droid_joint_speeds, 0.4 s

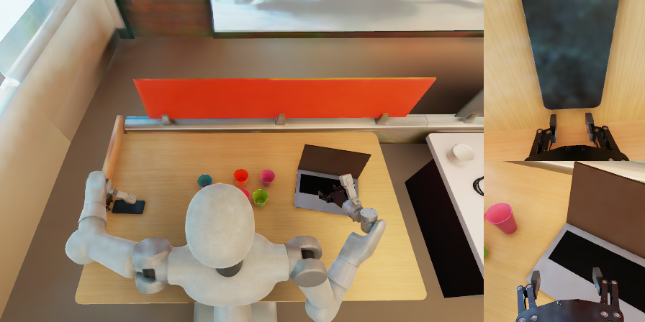R joints -21 22 49 -111 -4 37 73, 348 -440 204, 75 30 -59, 36 -93 -1, 71. L joints -44 60 62 -44 28 -15 -60, 381 629 25, 2 23 -97, -100 6 -1, 39. Camera -139 -29 1341, 50 -2 -87, -3 -100 0

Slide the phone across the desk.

[0.00, 0.00, 0.00, 0.00, 0.00, 0.00, 0.00, 0.00, 0.00, -0.05, 0.01, 0.10, 0.02, -0.03, 0.05, 0.41]
